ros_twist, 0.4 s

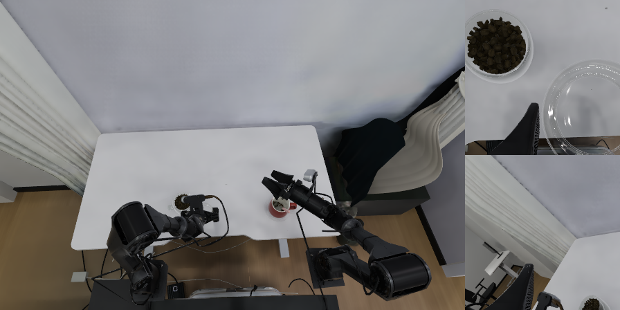R 241 -121 408, 62 79 2, 56 -42 -71, 99. L 217 127 159, 51 -8 -86, 3 -99 11, 90. Camera -108 31 1160, 50 -3 -86, -6 -100 1

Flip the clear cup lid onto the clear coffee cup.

right_twist: {linear: {x: 0.000, y: 0.000, z: 0.000}, angular: {x: 0.00, y: 0.00, z: 0.00}}
right_gripper: {position: 0.100}
left_twist: {linear: {x: 0.003, y: 0.021, z: 0.007}, angular: {x: 0.15, y: -0.11, z: -0.09}}
left_gripper: {position: 0.078}
